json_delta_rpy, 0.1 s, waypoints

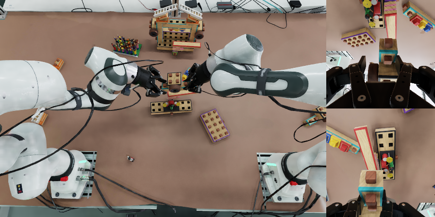R 343 -37 236, 1 49 -87, -100 1 -1, 32. L 332 62 235, -1 -73 -68, 100 1 -2, 55. Camera -49 58 1044, 33 1 -95, 1 -100 -1

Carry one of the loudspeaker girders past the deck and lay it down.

{"right": {"rotation": {"roll": 0.3, "pitch": 0.1, "yaw": -0.1}, "grip": 0.00}, "left": {"position": {"x": 10.6, "y": -7.4, "z": -5.5}, "rotation": {"roll": 0.3, "pitch": -1.4, "yaw": -1.0}, "grip": 0.63}}
